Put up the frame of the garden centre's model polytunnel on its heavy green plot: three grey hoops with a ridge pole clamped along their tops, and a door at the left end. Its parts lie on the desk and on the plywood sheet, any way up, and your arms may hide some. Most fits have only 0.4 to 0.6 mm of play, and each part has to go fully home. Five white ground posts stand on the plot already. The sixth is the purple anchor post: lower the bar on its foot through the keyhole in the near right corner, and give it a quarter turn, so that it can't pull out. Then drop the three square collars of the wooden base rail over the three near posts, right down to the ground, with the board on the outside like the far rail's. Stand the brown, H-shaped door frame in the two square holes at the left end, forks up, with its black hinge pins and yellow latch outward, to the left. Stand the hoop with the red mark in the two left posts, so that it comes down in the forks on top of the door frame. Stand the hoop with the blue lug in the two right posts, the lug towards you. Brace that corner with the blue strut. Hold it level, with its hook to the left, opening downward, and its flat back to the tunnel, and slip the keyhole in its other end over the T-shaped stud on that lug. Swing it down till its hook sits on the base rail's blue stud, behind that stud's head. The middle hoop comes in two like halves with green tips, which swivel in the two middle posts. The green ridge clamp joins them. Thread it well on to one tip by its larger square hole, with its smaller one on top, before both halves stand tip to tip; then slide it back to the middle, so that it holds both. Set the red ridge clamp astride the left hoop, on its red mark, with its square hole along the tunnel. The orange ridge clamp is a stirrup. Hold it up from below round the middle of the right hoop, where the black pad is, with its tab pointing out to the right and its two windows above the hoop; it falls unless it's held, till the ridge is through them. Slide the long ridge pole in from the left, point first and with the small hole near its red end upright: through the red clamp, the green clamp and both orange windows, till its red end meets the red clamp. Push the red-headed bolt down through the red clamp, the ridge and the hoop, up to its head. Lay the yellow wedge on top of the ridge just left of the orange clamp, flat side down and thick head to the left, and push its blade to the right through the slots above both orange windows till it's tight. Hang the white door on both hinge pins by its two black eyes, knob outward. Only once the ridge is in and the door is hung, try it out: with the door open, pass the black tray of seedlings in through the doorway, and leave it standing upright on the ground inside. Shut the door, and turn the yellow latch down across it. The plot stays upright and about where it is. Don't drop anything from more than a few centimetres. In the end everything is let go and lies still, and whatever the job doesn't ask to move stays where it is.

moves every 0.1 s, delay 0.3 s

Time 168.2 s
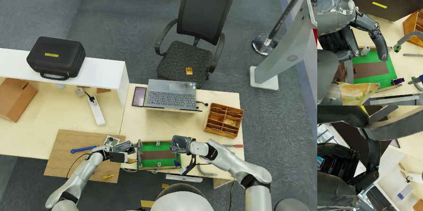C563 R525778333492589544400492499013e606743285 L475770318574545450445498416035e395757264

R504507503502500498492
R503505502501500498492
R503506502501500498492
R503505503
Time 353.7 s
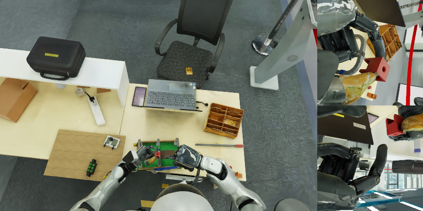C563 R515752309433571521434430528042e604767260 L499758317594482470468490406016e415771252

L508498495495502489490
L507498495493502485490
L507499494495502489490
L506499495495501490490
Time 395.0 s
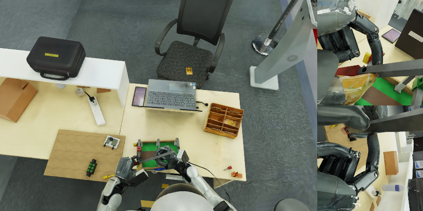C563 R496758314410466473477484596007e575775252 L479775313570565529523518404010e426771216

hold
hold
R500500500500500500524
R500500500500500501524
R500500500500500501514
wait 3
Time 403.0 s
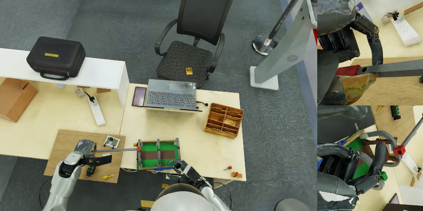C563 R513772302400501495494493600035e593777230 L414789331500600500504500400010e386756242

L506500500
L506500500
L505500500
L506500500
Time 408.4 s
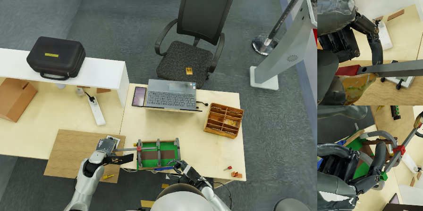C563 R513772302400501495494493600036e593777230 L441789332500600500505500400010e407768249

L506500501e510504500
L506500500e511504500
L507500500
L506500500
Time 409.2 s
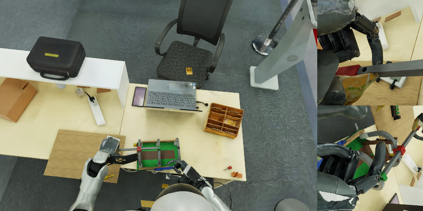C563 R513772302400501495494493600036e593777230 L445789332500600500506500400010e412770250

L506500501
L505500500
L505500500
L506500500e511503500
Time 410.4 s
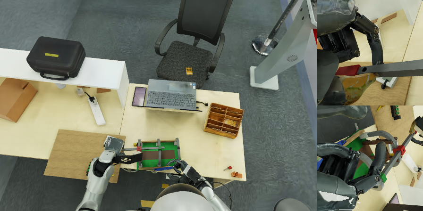C563 R513772302400501495494493600036e593777230 L452789332500600500506500400010e419772251

L506500501
L507501501
L506500500e511502500
L506500500e511502499
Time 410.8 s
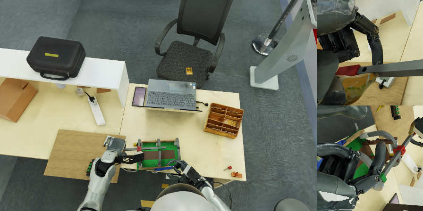C563 R513772302400501495494493600036e593777230 L454789332500600500506500400010e421772251

L507501500
L506501499
L506500500
L506500500
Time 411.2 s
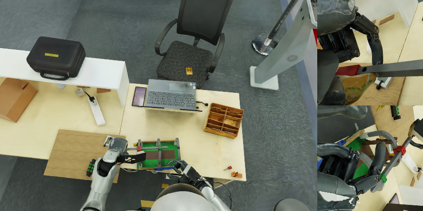C563 R513772302400501495494493600036e593777230 L457789333500600500506500400010e424773251

L506501500
L506501500
L507501500
L507500500
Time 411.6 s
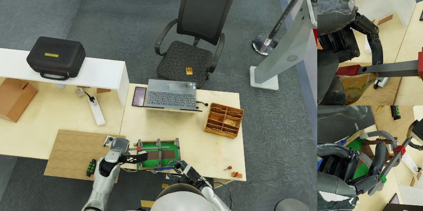C563 R513772302400501495494493600036e593777230 L459789333500600500506500400010e426773252

L506500500
L506501500e510501499
L506501500e511501499
L507501499
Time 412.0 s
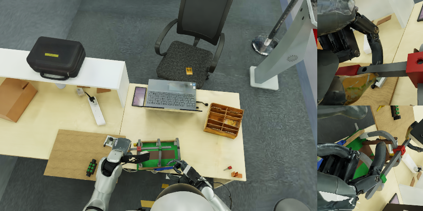C563 R513772302400501495494493600036e593777230 L461789333500600500506500400010e428773252

L506501499
L507501500
L507501500
L506501500
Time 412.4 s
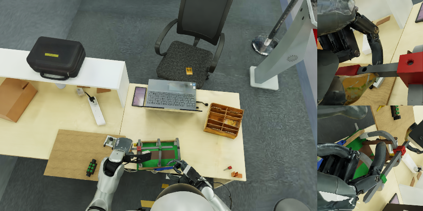C563 R513772302400501495494493600036e593777230 L463789333500600500506500400010e431773252

L504501500
hold
hold
hold
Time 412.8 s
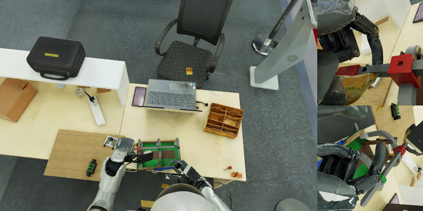C563 R513772302400501495494493600036e593777230 L466789333500600500506500400010e432773252

hold
L500501499500500500521
L500500499500500500521
L500500500500500500512
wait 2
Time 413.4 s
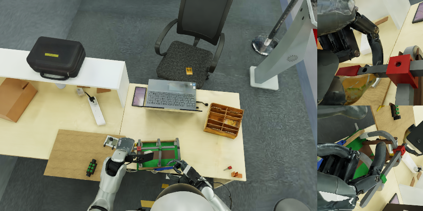C563 R513772302400501495494493600036e593777230 L466789333500600500505500400016e432773252

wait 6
R502501509503497494488 L508488500
R504503517506494487488 L516476500
R506502523509494484495 L519470500500503494516
R506501524509494483500 L515473499498505490516
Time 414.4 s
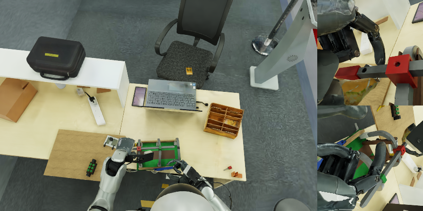C563 R513772302400503494493493600035e594777231 L466789333500600499506499400022e433773253

R506501524508495483500 L507480497497506486509
R506501524507497483500 L503484496496508483500
R505501523507498483500 L499488494495508484500
R505501523507498482500 L498488495496508485500
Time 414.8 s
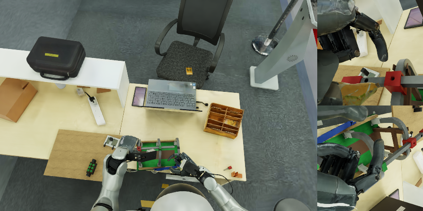C563 R515774311405527487482485597029e598775243 L472779332509600496501496400035e438772256

R505501523506499482500 L496490495496508485500
R505500523505500482500 L497490495496508484500
R505500523504501482500 L497490495495508485500
R504500523505501482500 L498489494495508485500e479497504
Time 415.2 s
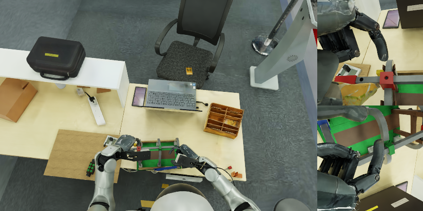C563 R517775320415551487475482595029e600770254 L473773329533594487486491401035e434772258

R504500522504502482500 L496489495496508485500
R504500522503503482500 L495491496495508485500
R499506518503503486500 L497491496496507486500
R494511514503503490500e483500508 L498492496497505489500e479496501
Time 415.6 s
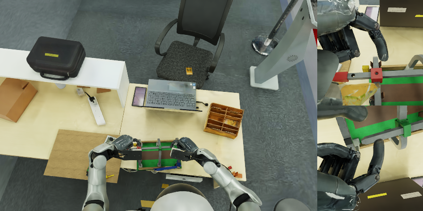C563 R520777329432573492472484595028e600766264 L474769326552582475471489405035e428771260

R493513509501502492500e482503503 L498493497497504491500e476495501
R495508505500501495500 L496499499498503496500
R498503502 L498496498498504493500
L499493496497505489500
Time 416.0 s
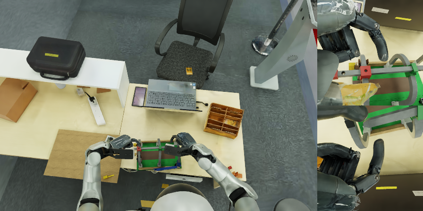C563 R519780335448585498473486595028e595764270 L473764324565568465460491409035e422770260

L498493497497505490500e478493502
Re492505495 L499496499499503495500e475492502
Re491506494 L495499500499502498500
L497496498498503494500
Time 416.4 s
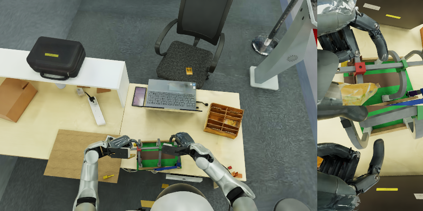C563 R519782336450587498474487596028e593764270 L473762323570558458453493412035e417769261

L499495497498503493500e486494502
L500495497498504493500e484493503
L497497499499503495500
Re493505495 L498497500
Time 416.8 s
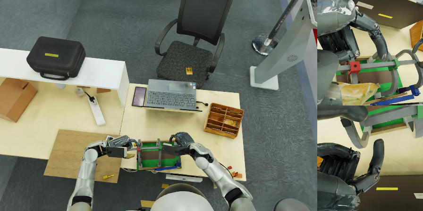C563 R519781336451587498474487596028e591765269 L473761322573551454449495414035e412767262

Re493505495
hold
hold
hold
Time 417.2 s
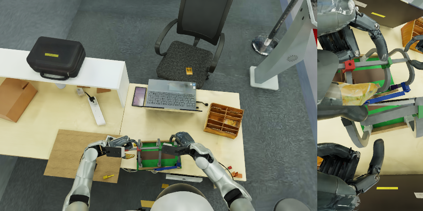C563 R519781336451587499473487595028e589766268 L473760321574545451446497416035e408765262

R497506499
R494511499
R494512498
R496507499
R497506499e489506493
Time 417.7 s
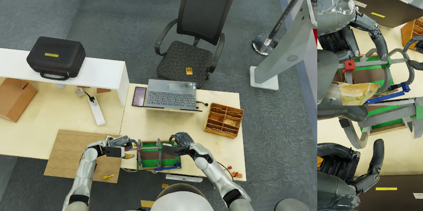C563 R518783336450587499474486595028e588767267 L473760321574545451446497416035e408765262

R497506499e488507491
R496507498
R497507500
R497507500
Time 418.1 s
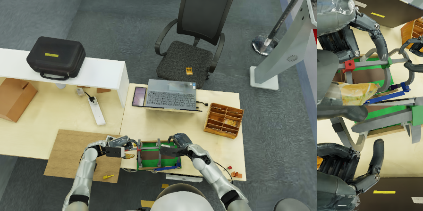C563 R516786336451587499473486595028e586768266 L473760321574545451446497416035e408765262

R496507499
R498504499e491504494
Re492504494
hold
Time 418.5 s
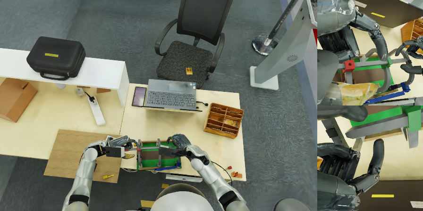C563 R515788336450587499474487595028e583769265 L473760321574545451446497416035e408765262

hold
hold
R500500500500500501474
R500500500500500501474
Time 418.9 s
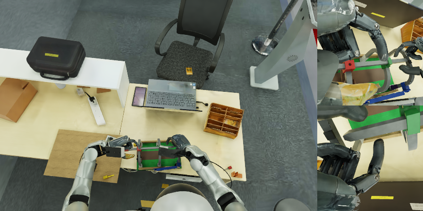C563 R514789336450587498474487596028e581770263 L473760321574545451446497416035e408765262

R500500501500500500493
R500500501500500500493
R500500500500500500493
hold
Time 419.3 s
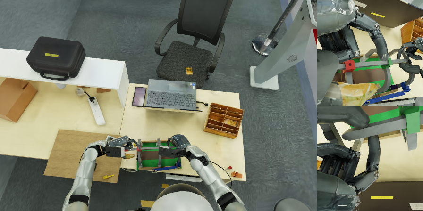C563 R514789335450587498473487595011e581770263 L473760321574545451446497416035e408765262

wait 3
R497500501
R495499500
R494499500
R497499500
R499499499e492503495
Re492504493
R499501497
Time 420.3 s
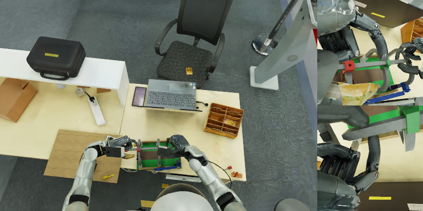C563 R513789335450587498473487595011e580770263 L473760321574545451446497416035e408765262

hold
hold
hold
hold
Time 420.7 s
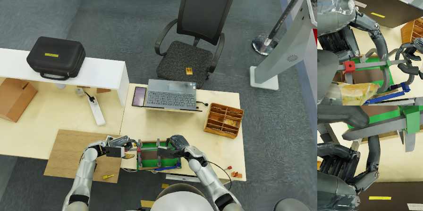C563 R513789335450587498473487595011e578771262 L473760321574545451446497416035e408765262

hold
hold
R500499500500500500515
R500500500500500500515
R500500500500500500508
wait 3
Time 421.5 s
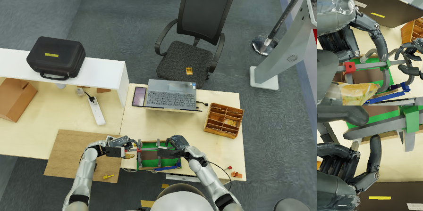C563 R513789335450587498473487595017e578771261 L473760321574545451446497416036e408765262

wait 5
R500500500500500500480
R500500500500500500480
R500500500500500500493
R500500500500500500493
R500500500500500500493
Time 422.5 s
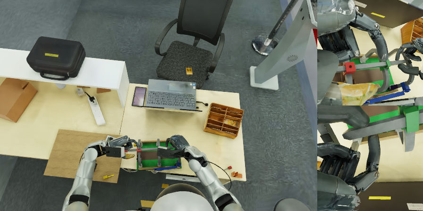C563 R513789335450587498473486595011e578771261 L473760321574545451446497416036e408765262

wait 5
R500499500
R500499501
R500500501
R499500502
R500499502e493501498
R500499502e493501498
hold
hold
hold
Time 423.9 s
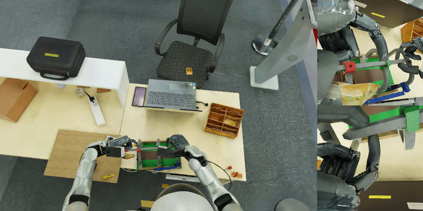C563 R513788335450587498473486595011e577771261 L473760321574545451446497416036e408765262

hold
hold
R500500500500500500515
R500500500500500500515
R500500500500500500508
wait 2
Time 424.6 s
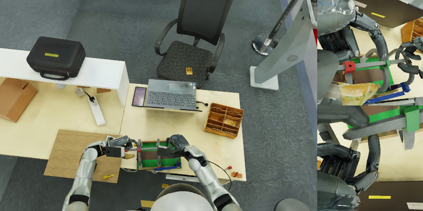C563 R513788335450587498473486595014e576771261 L473760321574545451446497416036e408765262

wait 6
R507487500
R515475500
R524474499501502500519
R530480496500503499519
R521491496500502499509e499504491
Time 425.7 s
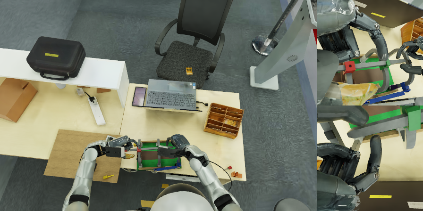C563 R514785335450587497473487595017e577771261 L473760321574545451446497416036e408765262

R522498494500502500500e498506486
R527500489498503501500
R535501489499504499500
R523501493
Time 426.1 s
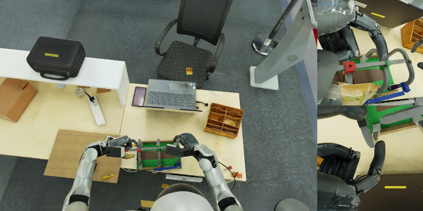C563 R524779334451587499476487596033e580772259 L473760321574545451446497416036e408765262

R523503493499503499500e498505487
R529504490499503499500e499506483
R532505489499504500500
R522504493499503499500
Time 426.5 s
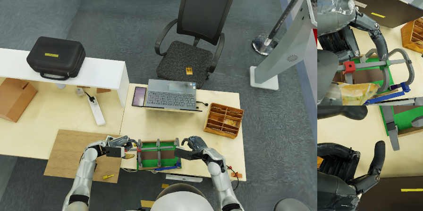C563 R536779330452588500480489597033e584774253 L473760321574545451446497416036e408765262

R522504493499503499500
R529505490499503499500
R535507489499504499500
R522505493
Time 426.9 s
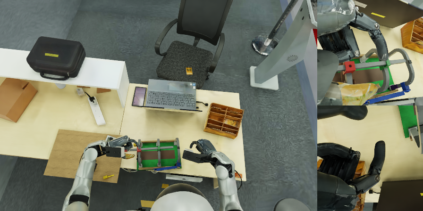C563 R547781327453588501484490598033e586776247 L473760321574545451446497416036e408765262

R522506493499502499500
R528507491499503499500e512500486
R534509489499504498500e515499483
R522506492499503499500
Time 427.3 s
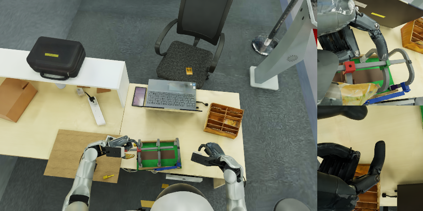C563 R558783323454589502488492599033e591776242 L473760321574545451446497416036e408765262

R522507493499503499500
R528508491499503499500
R534511489499504499500
R522508493
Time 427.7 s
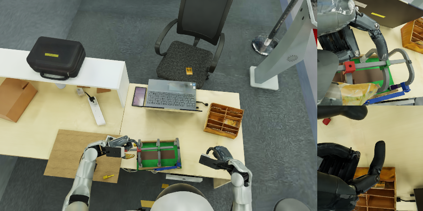C563 R569786320456590503493493600033e596776236 L473760321574545451446497416036e408765262

R521509492498502499500
R527510491499503499500
R533512490499504498500e521491483
R522509492499502499500e516493489
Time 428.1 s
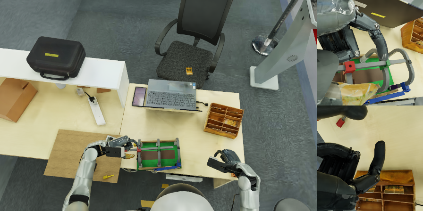C563 R579790316457590504497495600033e602775230 L473760321574545451446497416036e408765262

R522510492499502499500
R527512491499503499500
R533515490498504498500
R522510493499503499500
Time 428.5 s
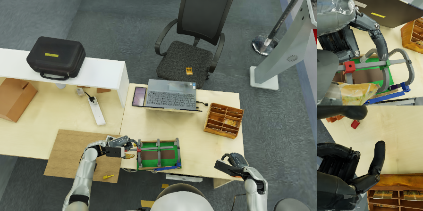C563 R590794313458591504501495600033e609772225 L473760321574545451446497416036e408765262

R521510493499503499500
R526513491499503499500
R532516490498504499500
R521511493
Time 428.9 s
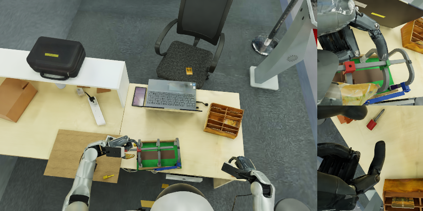C563 R600798310460591505505497600033e613770221 L473760321574545451446497416036e408765262

R521511493499502499500
R526515492499503499500
R528517491499503498500
R520512494499502499500
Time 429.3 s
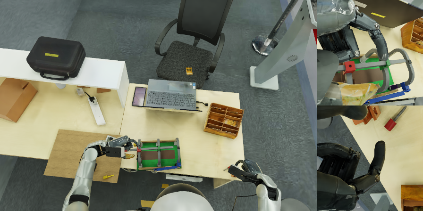C563 R610803307460592505509498600033e616767218 L473760321574545451446497416036e408765262

R513513496
R508514498500502499500
R505513498
R503511498
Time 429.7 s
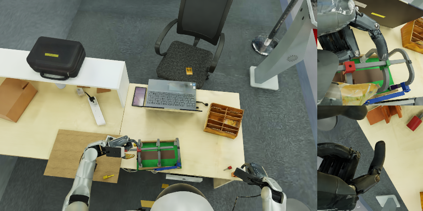C563 R620809304462592505512500599033e618766216 L473760321574545451446497416036e408765262

R503509499
R503507500
R503505501
R503505501500501500500
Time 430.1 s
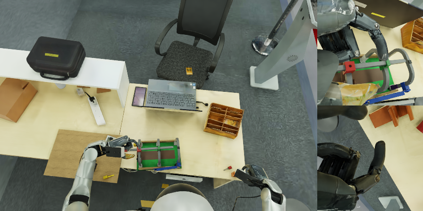C563 R622815303463593505514500599033e618766217 L473760321574545451446497416036e408765262

R503505501
R502505500
R501502501
hold
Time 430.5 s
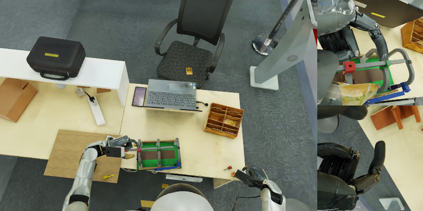C563 R623817302463593505515500599033e618766217 L473760321574545451446497416036e408765262

hold
hold
hold
hold
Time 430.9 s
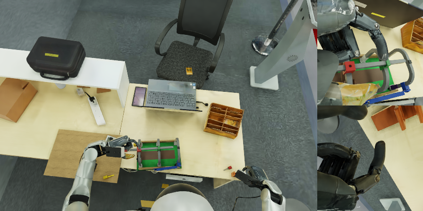C563 R624818302463593506515500599033e618766217 L473760321574545451446497416036e408765262

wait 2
R498503500
R497505500
R497505500
R497505500
R497506500
R497505500
R497505500
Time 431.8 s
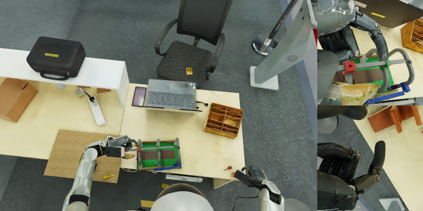C563 R623820302463593506515500599033e618766218 L473760321574545451446497416036e408765262

R497506500
R497506500
R497505501
R497505501500499500500
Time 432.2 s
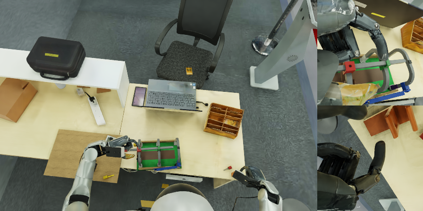C563 R622822302463593506515500599033e617767218 L473760321574545451446497416036e408765262

R498505500
R498506500
R497506501
R497505501
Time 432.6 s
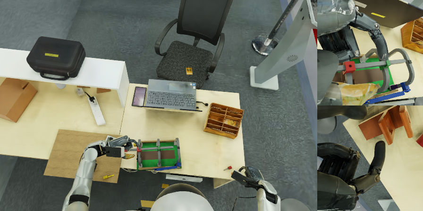C563 R621824302463593505514500599033e616768219 L473760321574545451446497416036e408765262

R498503500
hold
hold
hold
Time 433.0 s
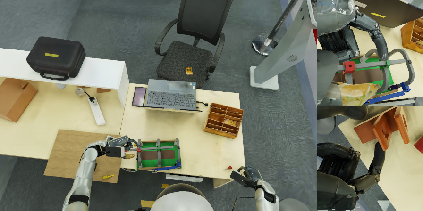C563 R620826303463593505514500599033e615768220 L473760321574545451446497416036e408765262

R500500500500500500465
R500500500500500500465
R500500500500500500483
R500500500500500500483
